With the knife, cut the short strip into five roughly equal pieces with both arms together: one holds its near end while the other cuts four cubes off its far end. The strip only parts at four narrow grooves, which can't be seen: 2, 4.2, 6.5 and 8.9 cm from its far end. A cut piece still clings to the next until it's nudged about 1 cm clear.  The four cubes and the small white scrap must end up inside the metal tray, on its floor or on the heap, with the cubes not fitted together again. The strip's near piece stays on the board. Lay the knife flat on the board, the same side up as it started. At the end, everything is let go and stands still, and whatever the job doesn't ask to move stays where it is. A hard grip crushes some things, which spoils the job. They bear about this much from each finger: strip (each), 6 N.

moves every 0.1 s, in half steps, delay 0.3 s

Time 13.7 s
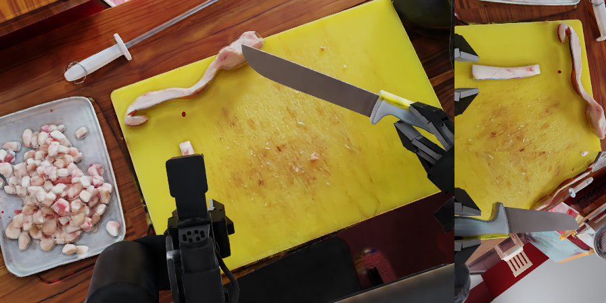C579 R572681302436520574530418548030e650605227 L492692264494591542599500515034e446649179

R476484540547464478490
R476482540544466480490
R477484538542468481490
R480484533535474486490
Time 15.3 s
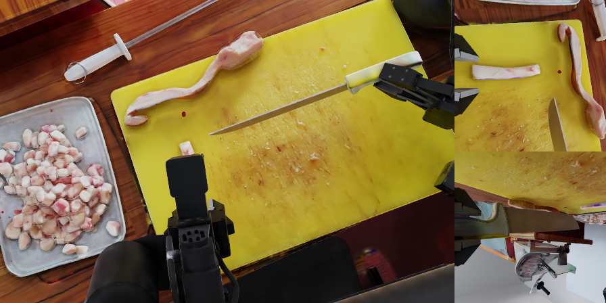C579 R562678315410508543489401496030e645614240 L492693264494591542599499515034e445649179

L498530502498500502495e511504496
L498510500e513504496
L502500500
hold
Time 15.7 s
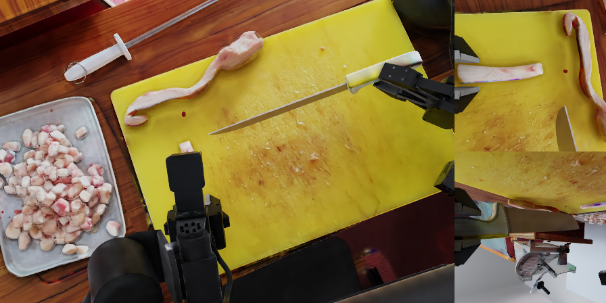C579 R562677315410508543489401496030e645614240 L490703267494591542599500513030e445649180

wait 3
R475506489 L498502500500500500495
R449514479 L498500500500500500495
R431520467 L500500500500500500495
R428518469 L500500500500500500495
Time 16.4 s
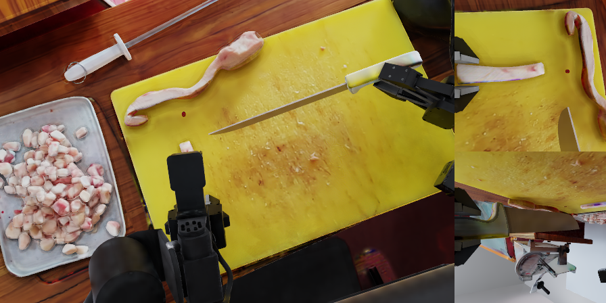C579 R561678314410508543489401496030e644616239 L491703267495591542599500514027e446650179

R426518468 L500500500500500500495
R426518468
R449520479
R472522489500502500490 Le514502490
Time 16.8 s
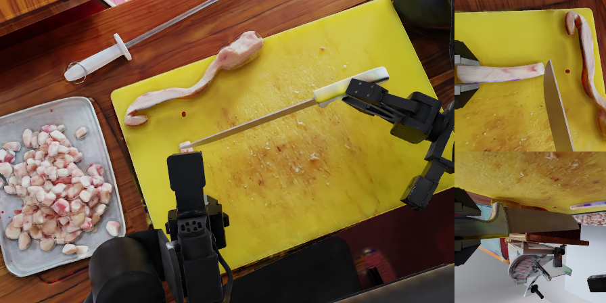C579 R547682308410508543489401496030e641622236 L491703267495591542599500514021e446650179

R492516499 Le514502490
R498508498
R502504500
R502504500
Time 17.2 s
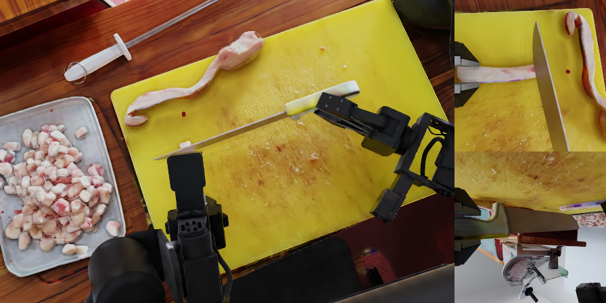C579 R539685305410507544490401496030e637627234 L490703267494591541599500514020e447650179

R502504500
hold
hold
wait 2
R500506498
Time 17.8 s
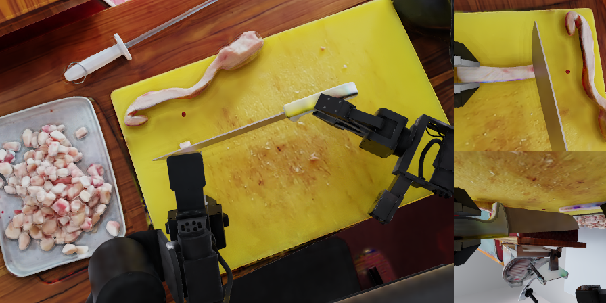C579 R539685305410508544490401496030e637628234 L490703267494591542599500514020e448650178

R500510498
R500512498
R498510500
R498510500
R496508499
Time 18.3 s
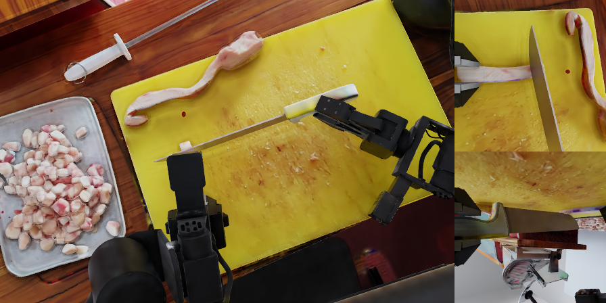C579 R540687304411509544489401496030e636629234 L490703267494591542599500514020e448650178

R495506503
R494502509
R494502511
R494502513
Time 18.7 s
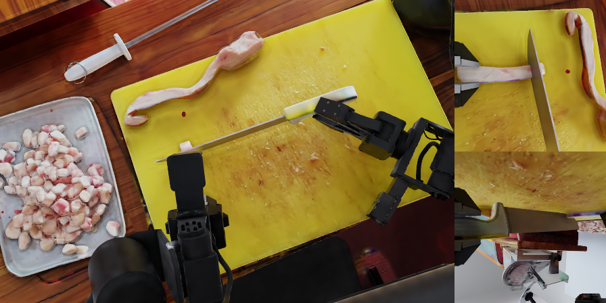C579 R540689305411509544489401496030e635630234 L490703267495591542599500514020e448650178

R494502513
R493502515
R491500527
R488498534
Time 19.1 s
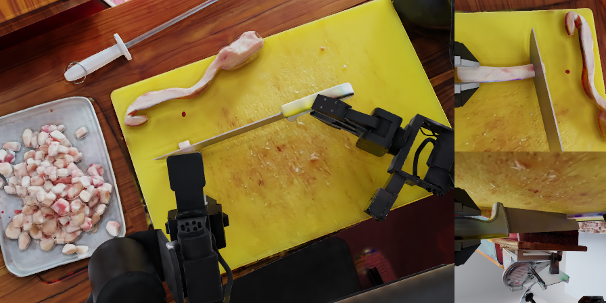C579 R539690307410508544489401497030e633631235 L490703267494591542599500514020e448650178

R486498542
R484498542
R489480526
R496462509
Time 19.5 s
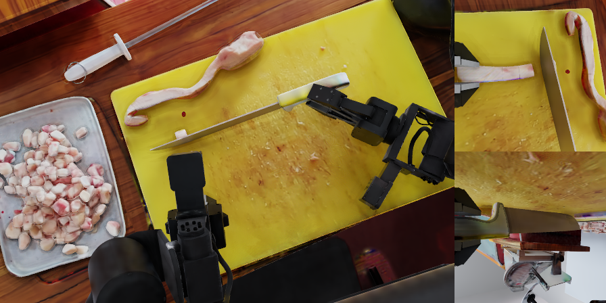C579 R537690313410508544489401496030e631633238 L490703267494591542599500514019e448650178

R510464469500502500490
R522480437500506500490
R525494407498508500490
R528492403500508500490
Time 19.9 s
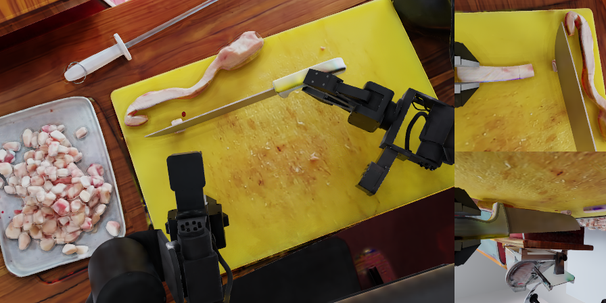C579 R536685315411508545489401496030e633631237 L490703267494591542599500514019e448650178

R520502424498506500490
R514512448
R506506477
R501500492
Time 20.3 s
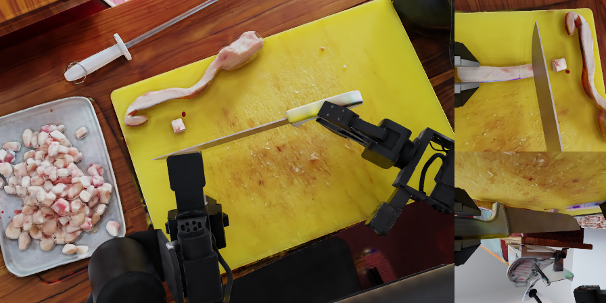C579 R541685298414509550488401497030e639626228 L490703267494591542599500514019e448650178

hold
hold
hold
hold
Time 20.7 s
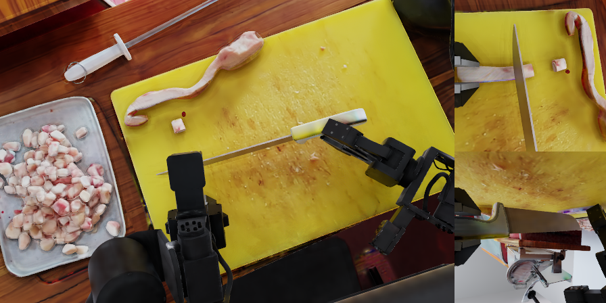C579 R542686295414510550488401498030e640624226 L490703267494591542599500514019e448650178

hold
R497504506
R494508509
R495510507
R496510501
R498512500
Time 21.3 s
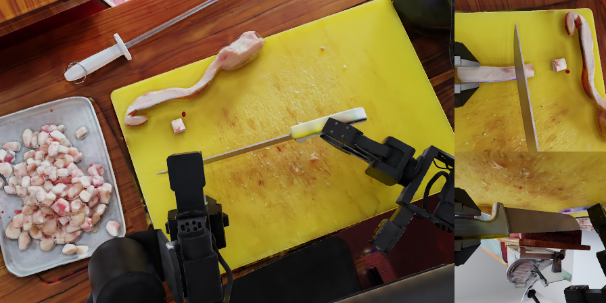C579 R542686296414509550488401497030e640625226 L490703267494591542599500514019e448650178

R498512500
R498510502
R495508505
R494506509
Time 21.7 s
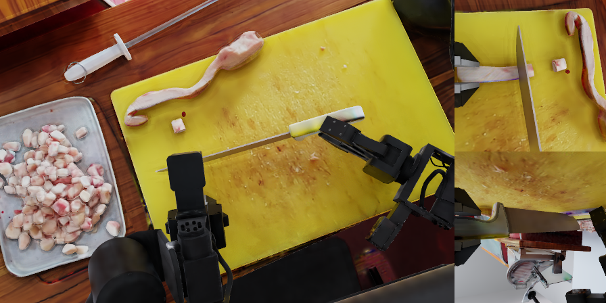C579 R542688297414509550488401497030e639626226 L490703267494591542599500514019e448650178

R494506511
R494506513
R496506513
R492504519
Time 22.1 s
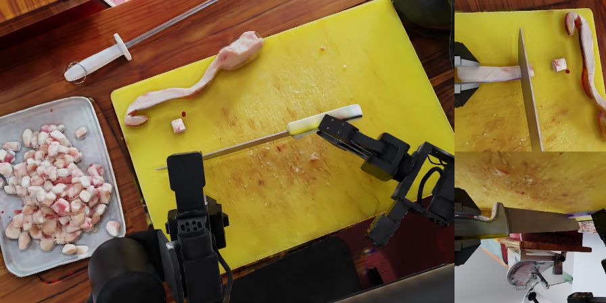C579 R541689298414509550488401497030e637628227 L490703267494591542599500514019e448650178

R489502525
R488500530
R491500529
R493482517
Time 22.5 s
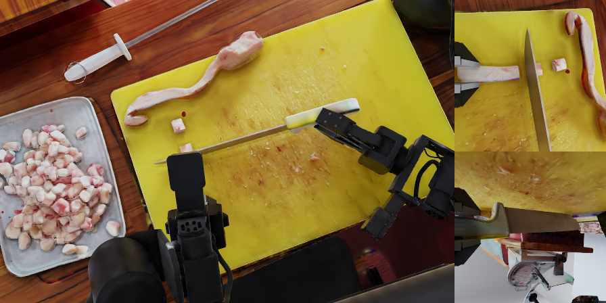C579 R540689302414509550488401497030e636629229 L490703267494591542599500514019e448650178

R497464508
R507470471502504502490
R517488440502508500490
R518502410498508500490
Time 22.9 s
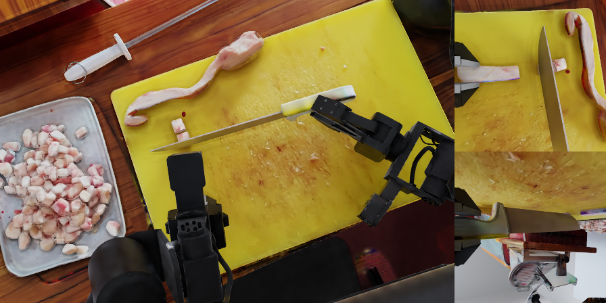C579 R539686306414509550488401497030e636629229 L490703267494591542599500514019e448650178

R520498410498508500490
R514508431
R508518455498504502490
R506514481
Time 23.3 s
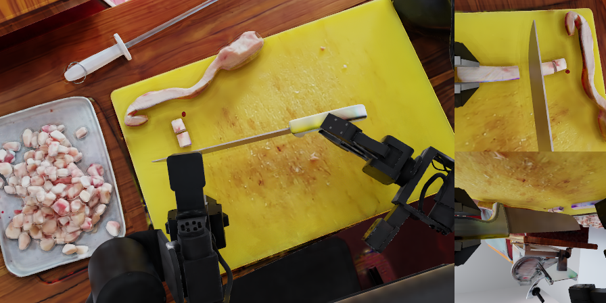C579 R542683292417508556488401496030e640624223 L490703267494591542599500514019e448650178

R500510490
hold
hold
R501506496
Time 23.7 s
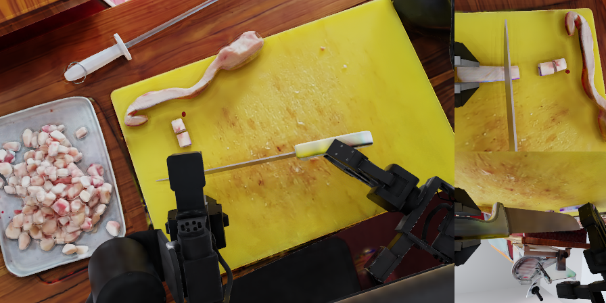C579 R544685287418507557489401497030e641623218 L490703267494591542599500514019e448650178

R499510492
R499514492
R499516496
R498514500
R498512500
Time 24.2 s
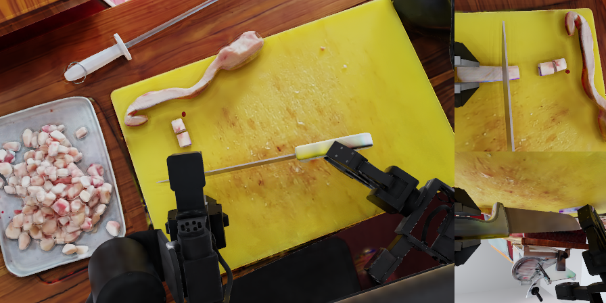C579 R544687286418508557489401497030e640623218 L490703267494591542599500514019e448650178

R498508502
R497506506
R496506509
R496506511
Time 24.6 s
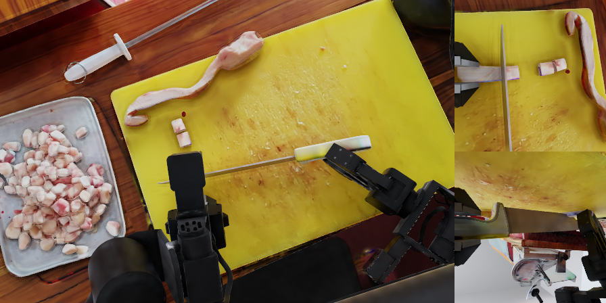C579 R544689286418508557488401497030e639625218 L490703267494591542599500514019e448650178

R496506513
R495506515
R494504521
R493502529
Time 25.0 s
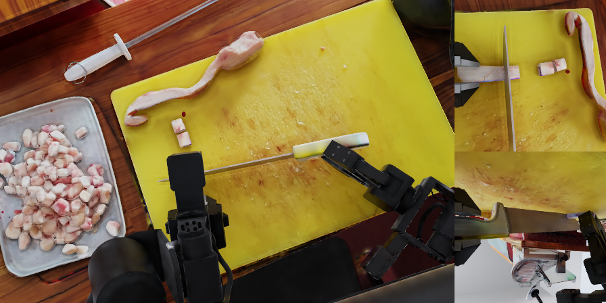C579 R543690288418507557489401496030e638626219 L490703267494591542599500514019e448650178

R494482521
R496462509
R504468478
R510486455
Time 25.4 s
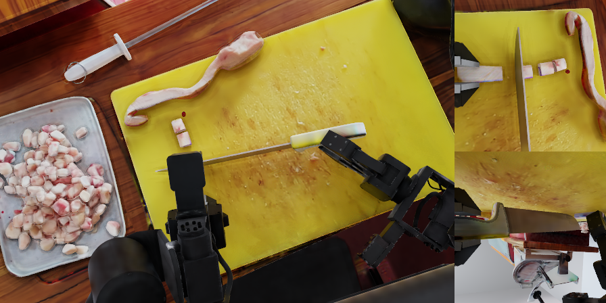C579 R542689293418508557488401497030e638626220 L490703267494591542599500514019e448650178

R512496435496502497490
R512494433
R509504453
R505516474
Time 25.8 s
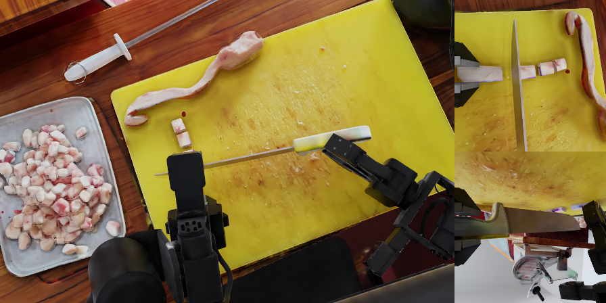C579 R544684286419508558488401496030e641623218 L490703267494591542599500514019e448650178

R502512490
R499506494
hold
hold
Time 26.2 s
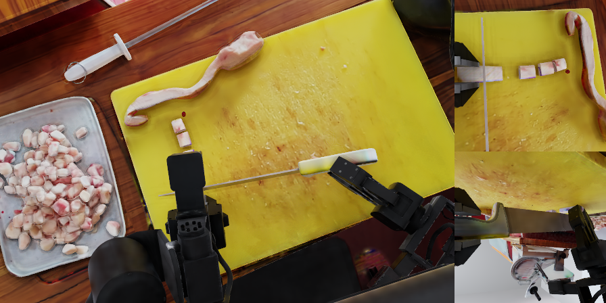C579 R545686280419509558487401498030e642620215 L490703267494591542599500514019e448650178

R498504500
R498508502
R498508502
R498506502
R498508500
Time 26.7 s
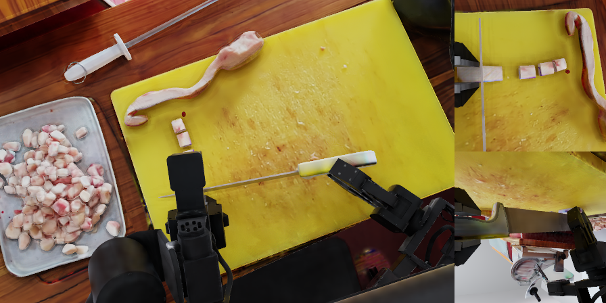C579 R545686280419509558487401498030e642621214 L490703267494591542599500514019e448650178

R498510500
R498510502
R497506504
R499504508
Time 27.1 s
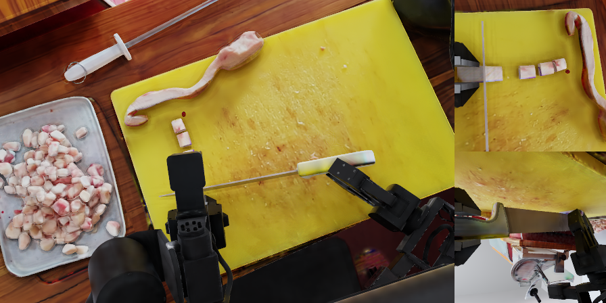C579 R545688280419509558487401498030e641622214 L490703267494591542599500514019e448650178

R498504512
R498506514
R497506516
R498502514
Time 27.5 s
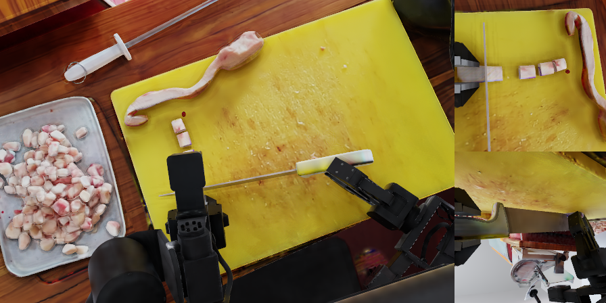C579 R544689281419509558487401497030e640623215 L490703267494591542599500514019e448650178

R498500512
R499482506
R499464504
R529464507
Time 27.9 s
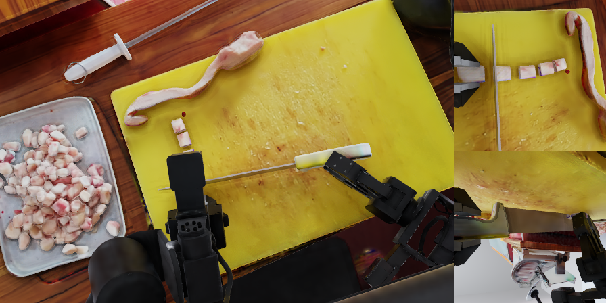C579 R544689283419509558488401497030e640623216 L490703267494591542599500514019e448650178

R559476511
R581482515
R587480514
R581482513
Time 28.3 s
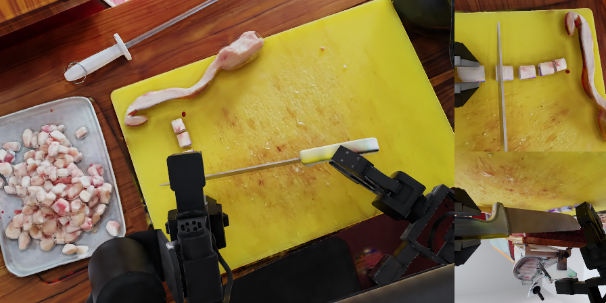C579 R549683285419508558488401497030e644617218 L490703267494591542599500514019e448650178

R574484509500500500490
R544494504
R516502499
hold
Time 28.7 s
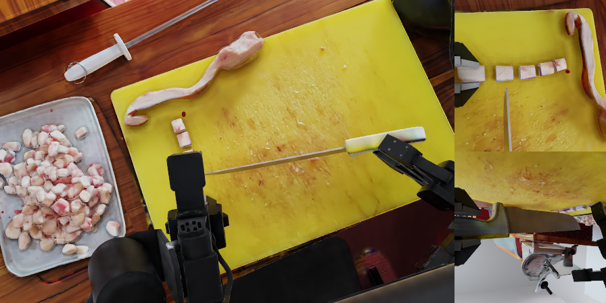C579 R565678288419507558489401497030e650607224 L490703267494591542599500514019e448650178

hold
hold
hold
hold
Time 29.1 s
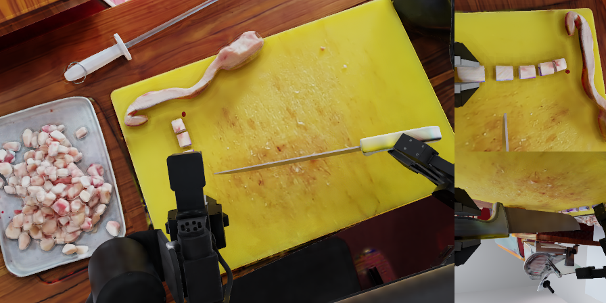C579 R567679288419508558488401497030e651603225 L490703267494591542599500514019e448650178

hold
R500502500487504502490 L500500500500500500512
R500504500477508506490 L500500500500500500512
R499506496466514508490 L497484516500498500509
R499508494457518511490 L494468533
R497508491453516512490 L487476559502494500500
R499508492455516510490 L483494570502492500500e532518548
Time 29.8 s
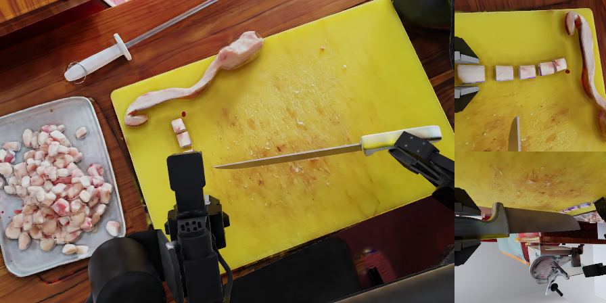C579 R568680288423514562492401513030e652601227 L491702267495591541599500514031e449651180

R499508492455516510490 L489516551502494500495e525512533
R498508489453518512490 L492528533502496500495
R497506491453518512490 L496522511500498500495
R497506491453516512490 L499506504500500500495
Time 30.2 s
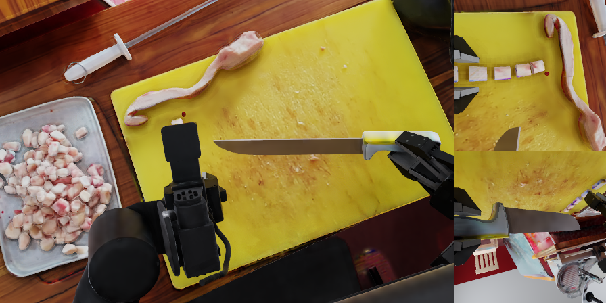C579 R568682287430529565505411545030e653596228 L489700278493591542598499517030e452653186

R497506491455516512490 L500500502500500500495
R499506494455518510490e501494470 L500500502500500500495
R499506494455518512490 L500500500500500500495
R501504496455520512490 L500500500500500500495
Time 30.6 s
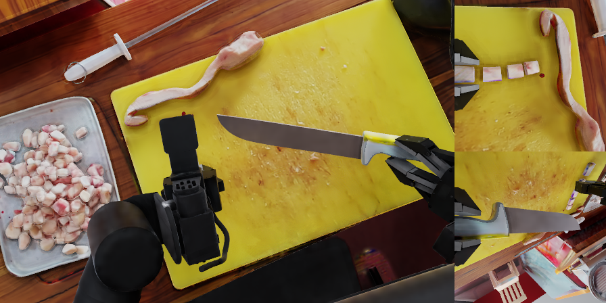C579 R568684286435546561519432571030e654592228 L488703280493591542598499518023e453653188

R501504496455520510490 L500500500500500500495
R499504496455518512490 L500500500500500500495
R499502496455518512490 L486466498500500500495
R501504496455518510490 L472434495
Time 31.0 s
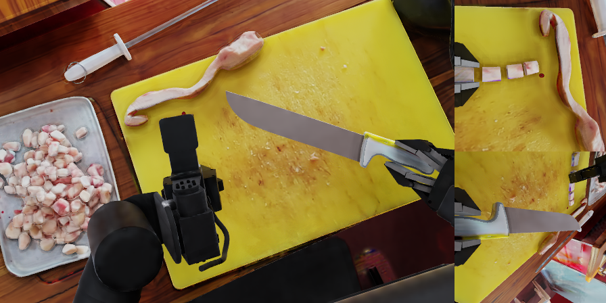C579 R569686285440560552535462585030e654592224 L488703280493591542598499518017e453653188

R496518499464514510490 L432432496
R498536502472512509490e496524524 L403448488
R500556500485506503490e495532530 L379474482
R498562500 L377490482
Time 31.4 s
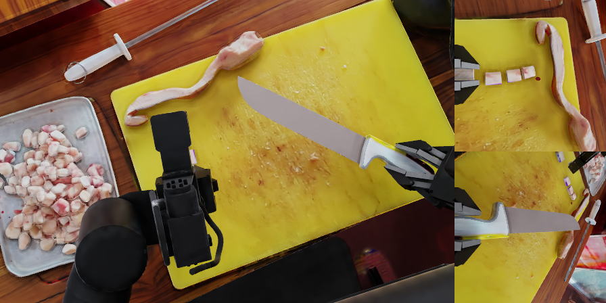C579 R569688284440570539549493587030e654593224 L484693278495591541599498517014e449652187

R496548499 L376498478
R498534500 L374498477
R497514504 L382508479
R496504499 L390516480
